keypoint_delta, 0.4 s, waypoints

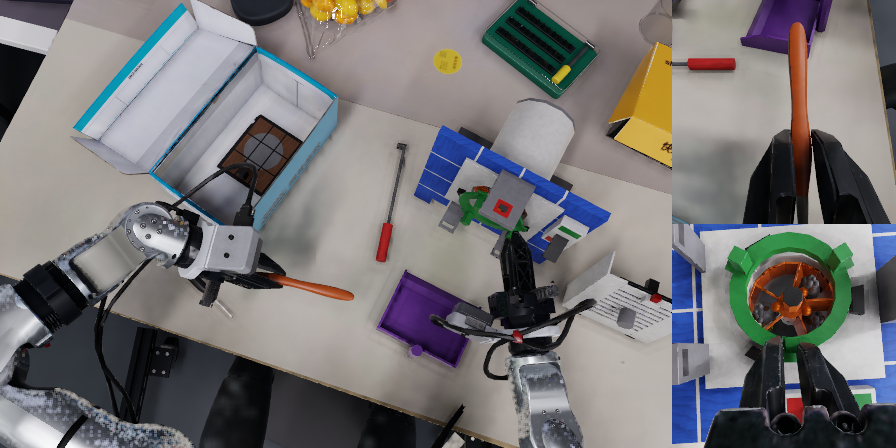R 211 680 174, -9 -1 100, 3 -100 -1, 8. L -74 714 136, 77 61 -18, -23 0 -97, 12. Camera 807, 0 96 28, 100 0 0

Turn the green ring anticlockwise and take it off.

R477499466512498501515515502 L500500500502500512497500489
